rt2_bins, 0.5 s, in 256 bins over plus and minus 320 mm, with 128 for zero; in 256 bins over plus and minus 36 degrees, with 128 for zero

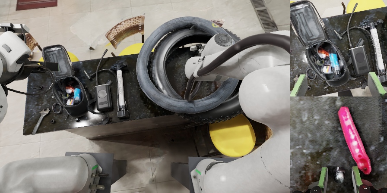R 515 -269 18, 6 2 -100, 30 -95 0, 41. L 346 360 379, 46 -1 -89, 2 -100 2, 91. Camera 67 -5 907, 33 3 -94, 4 -100 -1

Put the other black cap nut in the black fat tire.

0 127 129 154 128 131 150 140 128 128 128 128 128 128 0
